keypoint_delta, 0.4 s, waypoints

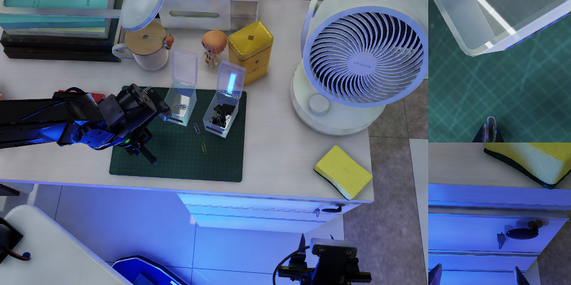R 174 748 59, 6 50 87, 100 2 -7, 53. L -197 719 285, 10 94 32, 65 18 -74, 6. Camera 735, -4 94 34, 100 5 0

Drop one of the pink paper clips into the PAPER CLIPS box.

R500500500496499501505500500 L497456495491500503500502494
